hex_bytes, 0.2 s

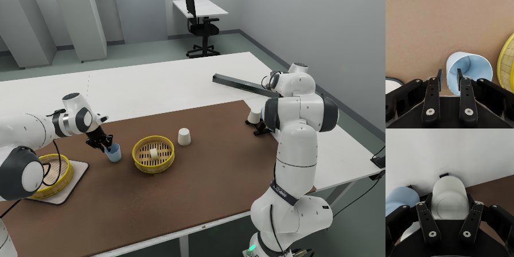R 509 799 957, -4 100 -1, 0 -1 -100, 63. L -451 826 732, 15 99 2, 99 -15 6, 28. Camera 897, 0 68 74, 100 0 0

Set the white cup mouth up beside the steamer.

8187F76E17F78057F0BBE8018396DF7EA7FC7FEA80
